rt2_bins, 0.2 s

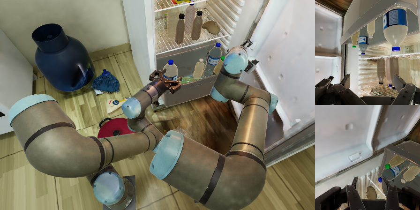R 512 -416 581, 72 -46 -52, -19 59 -78, 51. L 459 -100 520, 72 -66 -21, 68 73 0, 87. Camera -127 22 1187, 53 -3 -85, -10 -99 -2

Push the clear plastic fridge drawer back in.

0 113 120 125 106 127 125 104 128 128 128 128 128 128 0
